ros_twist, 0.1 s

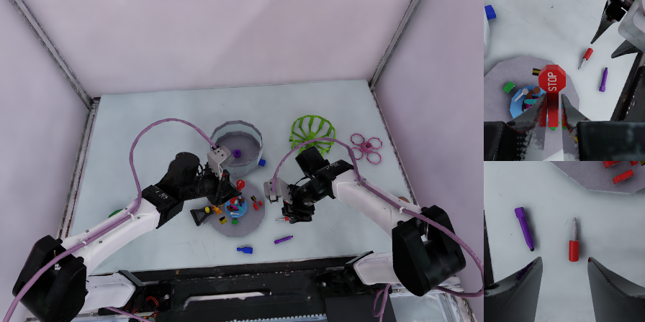R 199 -148 72, -8 57 -82, 100 0 -9, 42. L 252 12 154, 33 -82 -47, -81 -50 31, 11. Camera -91 5 923, 49 -2 -87, -7 -100 -1

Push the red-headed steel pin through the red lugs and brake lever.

right_twist: {linear: {x: -0.015, y: -0.018, z: -0.028}, angular: {x: -0.08, y: -0.02, z: -0.01}}
right_gripper: {position: 0.042}
left_twist: {linear: {x: 0.005, y: -0.004, z: 0.003}, angular: {x: 0.12, y: 0.15, z: 0.30}}
left_gripper: {position: 0.000}
